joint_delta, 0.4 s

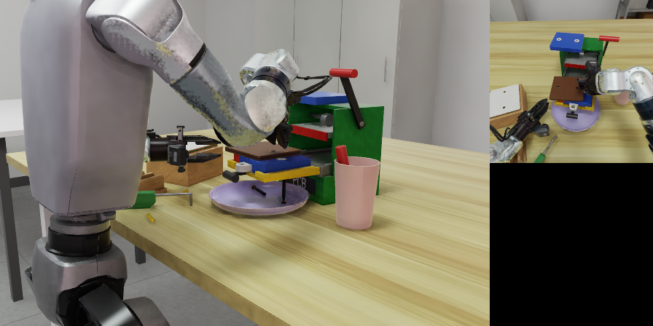R joints -48 -14 17 6 94 66 -63, 352 -9 124, 55 32 -77, -24 95 22, 21. L joints -19 62 -66 -2 33 10 42, 297 123 97, 85 -53 -1, 1 0 100, 22. Camera -265 -676 291, 61 76 -22, 78 -62 0

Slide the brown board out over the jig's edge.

R495499492495527509481499 L500500500500500500500501
